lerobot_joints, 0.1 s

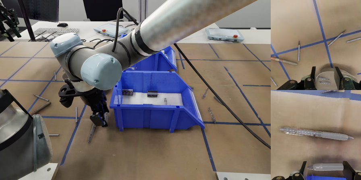R joints 140 -63 103 -124 -98 -46, 291 123 39, 2 -18 -98, 99 11 1, 63. L joints -55 -100 -92 -86 79 -39, 530 522 254, 0 -23 -97, 97 -26 6, 34. Camera -68 -18 508, 74 5 -67, 5 -100 -2
{"right_j1.pos": 140.1, "right_j2.pos": -62.5, "right_j3.pos": 102.7, "right_j4.pos": -123.8, "right_j5.pos": -97.7, "right_j6.pos": -45.6, "right_grip.pos": 72, "left_j1.pos": -55.2, "left_j2.pos": -99.6, "left_j3.pos": -91.7, "left_j4.pos": -85.9, "left_j5.pos": 79.4, "left_j6.pos": -39.4, "left_grip.pos": 39}

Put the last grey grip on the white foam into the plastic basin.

{"right_j1.pos": 140.0, "right_j2.pos": -63.2, "right_j3.pos": 101.8, "right_j4.pos": -121.7, "right_j5.pos": -97.3, "right_j6.pos": -42.1, "right_grip.pos": 57, "left_j1.pos": -55.2, "left_j2.pos": -99.6, "left_j3.pos": -91.7, "left_j4.pos": -85.9, "left_j5.pos": 79.4, "left_j6.pos": -39.4, "left_grip.pos": 38}
